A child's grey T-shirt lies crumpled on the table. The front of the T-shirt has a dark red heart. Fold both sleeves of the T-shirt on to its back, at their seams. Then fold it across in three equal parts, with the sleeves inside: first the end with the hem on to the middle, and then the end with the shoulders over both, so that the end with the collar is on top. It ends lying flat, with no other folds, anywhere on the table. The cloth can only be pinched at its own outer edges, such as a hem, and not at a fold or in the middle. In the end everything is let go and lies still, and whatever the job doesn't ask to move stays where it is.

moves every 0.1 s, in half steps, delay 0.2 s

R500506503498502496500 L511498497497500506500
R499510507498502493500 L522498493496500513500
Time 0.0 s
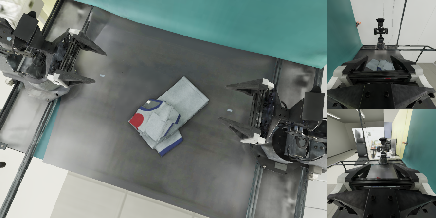C578 R536618279404493528527503596078 L457626304596502472472500404077

R499518513492504488493 L547492486493498523494
R500524521491508483493 L567486483489498530494
R501528525491510481492 L578488476487496535492
R501524525491510481495 L582490478486494536495
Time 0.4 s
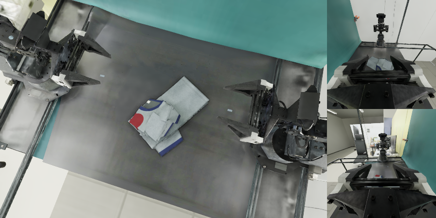C578 R536623281405502530530504595072 L463627303595514472473493404073

R504520525491510481492 L582496478488494537493
R504522525489510479494 L581498476489492536495
R507520525489510479493 L580502478489492536493
R508520524489510479495 L578506476492492533495
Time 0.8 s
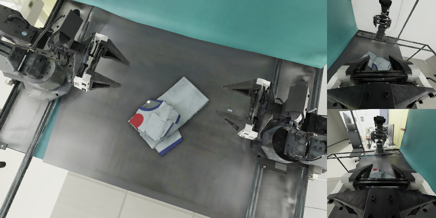C578 R537629285408517534536505593063 L477629299590536474481478404064

R511520521489510482492 L575510477490492534493
R512520522489512482494 L575514479490490534495
R515518522489512482493 L573518480489488533493
R517518520491512481495 L573522480490486532495
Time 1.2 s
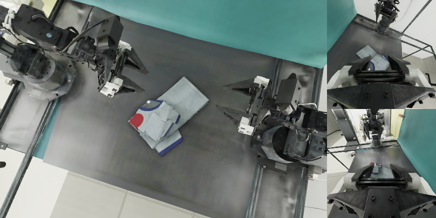C578 R540636288413532538542506591054 L491634295580555477493470405056

R511506515494508489500 L546506485494492519500
R512506516494508489495 L545506487495492517494
R516508518491510486495 L552514485493488523494
R513504515494508489500 L539508490495492517500
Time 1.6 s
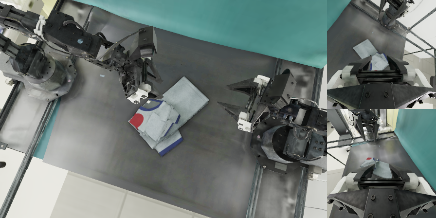C578 R543640290419543540547506588047 L500640293570569479506466406049

R513502515494510489495 L538512491495490517495
R518506516492512488495 L546520488494488522495
R515502513494510492500 L535510488497490516500
R518504516494510492495 L533516490497490519495
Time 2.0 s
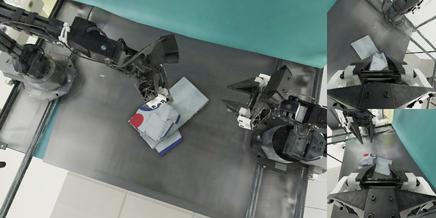C578 R546644292426553542552506585041 L508648291559579482519465408042

R522506517494512489500 L540524488497486521495
R516500515494510492500 L531512490495490514500
R518500513494512492500 L529516492497490516500
R523502516494514489500 L534524493497486521500
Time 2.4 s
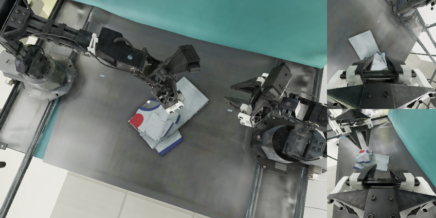C578 R550647294433560543557505582036 L513657290547587485531468410038

R518500513495510490500 L525514493498488514500
R520500513495512490500 L524518492499488516494
R526502516494514489500 L527526492498486520494
R519498512494512492500 L520518493499490516500
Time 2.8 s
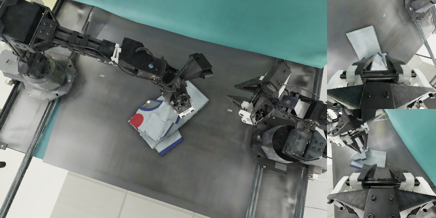C578 R554649296440566545563504578036 L517665289535593488542473414035

R523498513494514492500 L517520496499488516500
R525498512494514492500 L518522495498484517500
R520496513495512493500 L515516495499488513500
R517496510495510493500 L513508498501490511500
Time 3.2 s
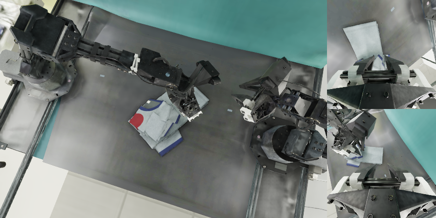C578 R559651297449573546568502573036 L520676288521597491553481418033

R517494510497510494500 L511502497500490508500
R516494509497510494500 L510502498500490508500
R512492508498508496500 L510494495500492506500
R509492508499508499500 L508488497500494503500
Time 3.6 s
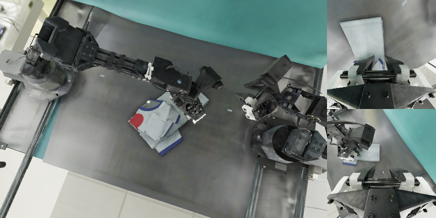C578 R562652298455577546572500569036 L521684288511599493560488421033

R506490508500506500500 L510478498
R505490507500506500500 L510476498499498499500
R505490507 L510476498499496499500
R505490507500506500500 L508478497499496499500
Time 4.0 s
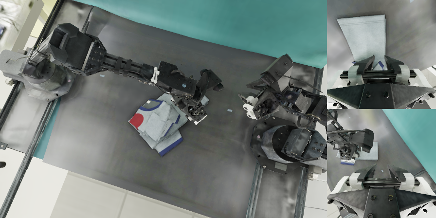C578 R564653298458578546574500568036 L521687288506600494563492423033

R505490507500506500500 L510476495499496499500
R503490508 L508474494
R500490506 L508470497
R499488507 L510464498498498493500
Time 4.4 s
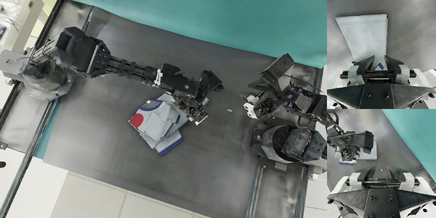C578 R565653299460579546575499566036 L521690288503600495565494424033

R496488504 L510462495498498493500
R499490504 L508462497498498493500
R496488504 L508462497498498493500
R497492503 L508460497498500493500
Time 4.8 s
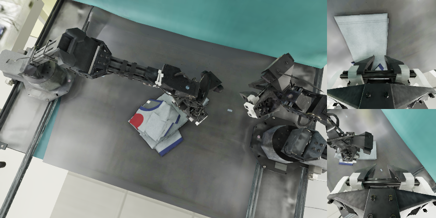C578 R565653299460579547575499566036 L521691288502600495565495424033

R499496501 L508464497498500493500
L508466497498500493500
L506472497
L503480497
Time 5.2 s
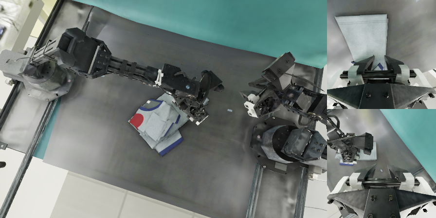C578 R565652299460579547576499565036 L522689288504600495565494425033

L503490500
hold
hold
hold
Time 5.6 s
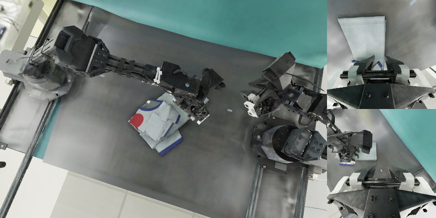C578 R565652299460579547576499565036 L522686288505600494565492425033

hold
L513516498
L524532495
L518544495
L513558495502500507500
L514556496
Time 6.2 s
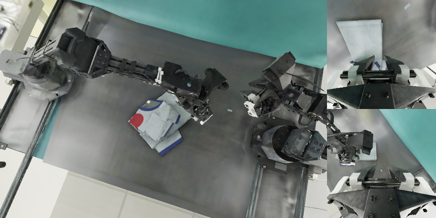C578 R565652299460579547576499565036 L526686287508599494565490425033

L511556497
L508552497
L507546498
L500548500
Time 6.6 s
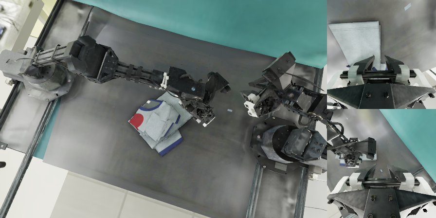C578 R565652299460579547576499565036 L529691286507600494565491425033

L497548500
L497550503
L493552502
L493544502
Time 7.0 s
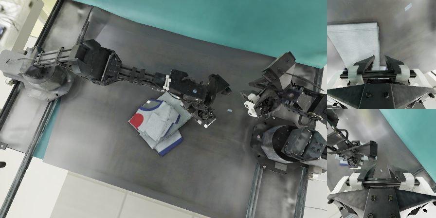C578 R565652299460579547576499565036 L530695286507600494565490425033

L492540503
L490542502502500507500
L490540502502500507500
L490540502502500507500
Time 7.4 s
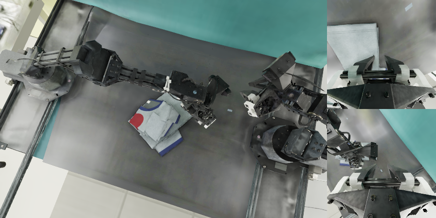C578 R565652299460579547576499565036 L531696286508599494565490425033

L489538503502500507500
L490536505
L490536502
L490536502
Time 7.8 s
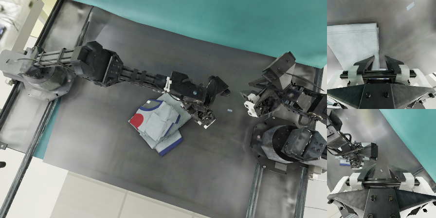C578 R565652299460579547576499565036 L531697286508599494565490425033

L487538502502500507500
L487538502502500507500
L490536502
L500500500500500500500
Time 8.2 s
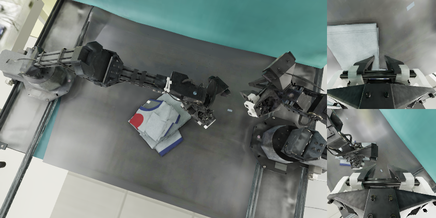C578 R565652299460579547576499565036 L531698286508599494565490425033

hold
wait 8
L493504502
L489506503
L489506503
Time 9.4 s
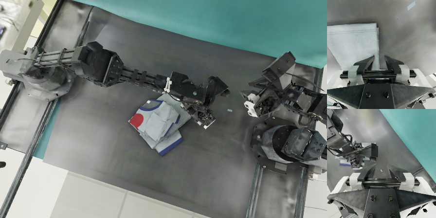C578 R565652299460579547576499565036 L530699286508599494565490425033

L493504502
L497504500
L500504500
L499504501
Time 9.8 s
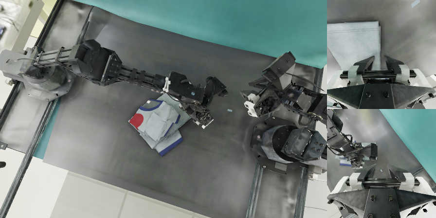C578 R565652299460579547576499565036 L529700286508599494565490425033

L497508500
L497510500
L499508501
L497508500
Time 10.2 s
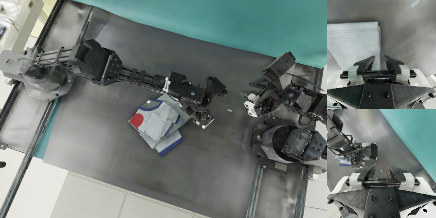C578 R565652299460579547576499565036 L529700286508599494565490425033

L497510500
L497510500
L497510500
L497510500
L500500500500500500500
L500500500
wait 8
L497494500
L496488504
L496488502
L499488501
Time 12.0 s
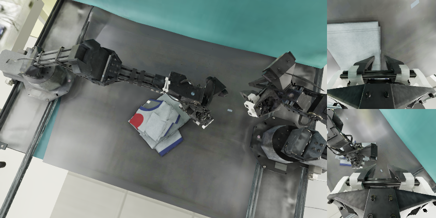C578 R565652299460579547576499565036 L529700286508599493565490425032

L500490500500500500488
L500490500500500500488
L503490500499500499493
L503488500
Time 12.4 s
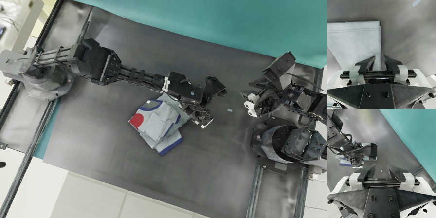C578 R565652299460579547576499565036 L529700286508600494565490425022

L503490500
L501492501
L501494501501500499479
L501498501501500499479
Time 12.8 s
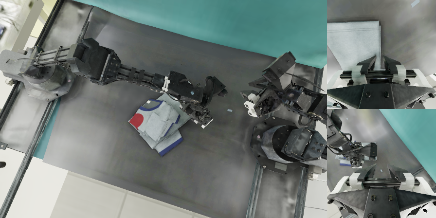C578 R565652299460579547576499565036 L529699286508599493565489425021

L500502500500500500489
L499502501500500500489
L499502499500500500489
hold
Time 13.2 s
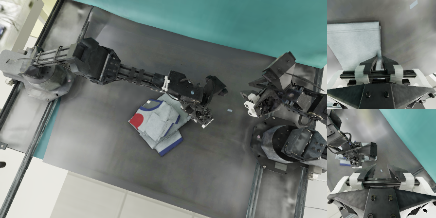C578 R565652299460579547576499565036 L529698286509599493565489425012

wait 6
L496482504
L492466509497500500490
L485438516494500497490
L480420525490500496490
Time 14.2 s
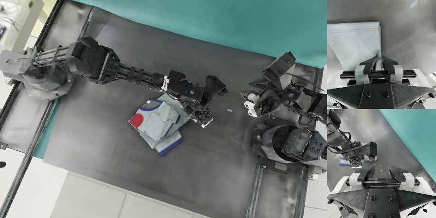C578 R565652299460579547576499565036 L528696287509599493565489425012

L479426529484500488490
L479442529478500483490
L480460528472500477490
L480470525469500477490
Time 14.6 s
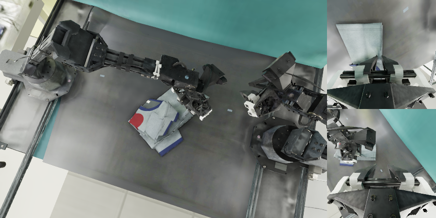C578 R565652299460579547576499565036 L525683291516597484564478426011

L480478525468498476490
L478480524468498476490
L480480522466496475490
L481480521466496475490
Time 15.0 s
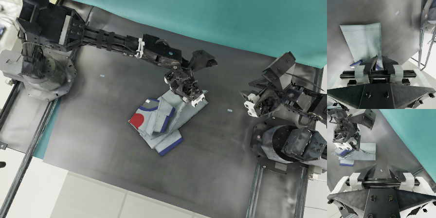C578 R565652299460579547576499565036 L521676296530589466557455431011

L476480529469496477490
L471480535469496480490
L463484547477496487490
L457484553483496492490
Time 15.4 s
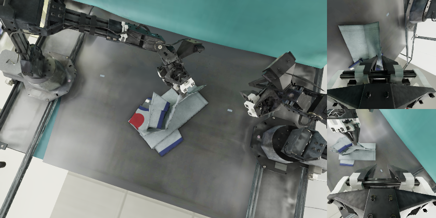C578 R565652299460579547576499565036 L516671300544575451547434441012

L458490546487496496490
L457498547489498498490
L451502550489500498490
L454506550490500499490
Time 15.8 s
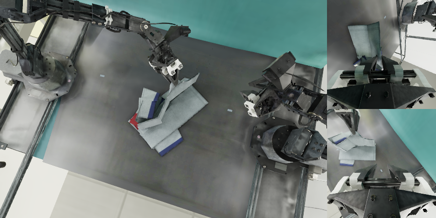C578 R565652299460579547576499565036 L509666310549568446543427447012

L454516553489498498490
L452522553487500496490
L453528552486500498490
L454536553489498501490
